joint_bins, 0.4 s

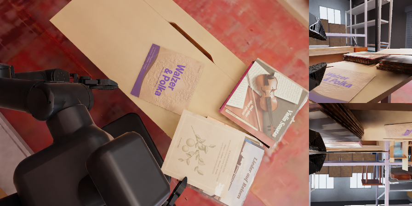R joints 40 -23 13 -82 86 -5 -56, 202 -192 134, 90 43 -3, 2 2 100, 4. L joints 58 36 7 -83 -81 -20 65, 126 337 172, 88 -47 -11, -10 4 -99, 45. Camera 160 29 1232, 7 14 -99, 88 -47 0

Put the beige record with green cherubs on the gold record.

117 140 157 123 150 140 143 0 97 113 95 136 99 142 132 109
